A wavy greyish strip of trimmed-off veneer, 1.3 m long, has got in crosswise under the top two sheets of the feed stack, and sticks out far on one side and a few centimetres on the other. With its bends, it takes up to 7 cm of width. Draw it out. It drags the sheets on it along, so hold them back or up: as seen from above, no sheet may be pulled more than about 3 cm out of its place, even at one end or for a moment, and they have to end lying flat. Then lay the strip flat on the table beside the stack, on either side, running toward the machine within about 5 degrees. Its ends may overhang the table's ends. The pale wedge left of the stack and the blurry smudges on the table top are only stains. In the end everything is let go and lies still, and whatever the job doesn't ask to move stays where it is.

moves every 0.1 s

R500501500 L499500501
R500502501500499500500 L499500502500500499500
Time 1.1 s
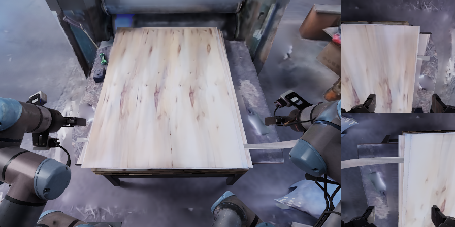C556 R598652342501588548400499503087 L403651343501589546400501500088

R501507503499494499500 L495504509499501495500
R503512505498490498500 L492507516498502490500
R505523508495482495500 L486516528495504482493
R507532511493475494500 L480524539494506475493
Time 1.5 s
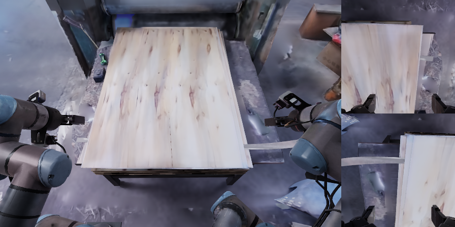C556 R599655343499588547400501495087 L402654346508589544400508502088

R508545514491466491500 L474539549492508467487
R509555516489460490500 L469550557491510461487
R510564517488455489500 L466562562490511455485
R510570518487452488500 L463570564490511452487
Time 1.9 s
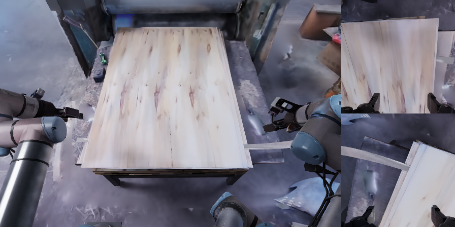C556 R601667347493592538407508465087 L396665359538586534408538508076

R510573518487450488500 L462575566489511450485
R510575518487448488500 L461579566489510449487
R510576518487448488500 L461581566488510449485
R511577518487448488500 L461582565488510449487
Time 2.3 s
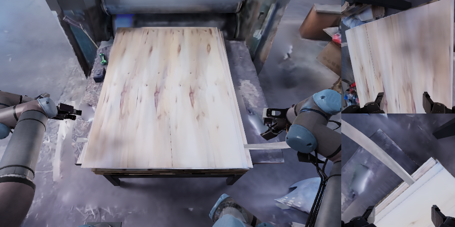C556 R604684351490597524431510429087 L388684374573565520432573510063

R510577516487448488500 L464583560488510449485
R509577514487449487500 L467583555488509449487
R507575511487452488500 L474583543489508453491
R505574508488455489500 L480582533489507456493
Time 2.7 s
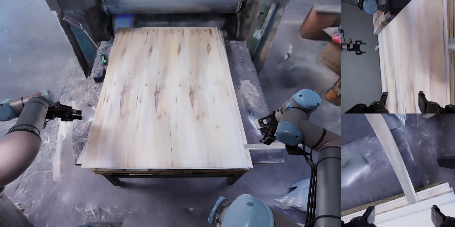C556 R606703355493599510467507406087 L380704387595531507468595506050

R503567505490463491500 L486577522491506464500
R502561503492470493500 L491571514492505470500
R501549501494479495500 L495558508495503479500
R500539500496486497500 L497547504496502486500
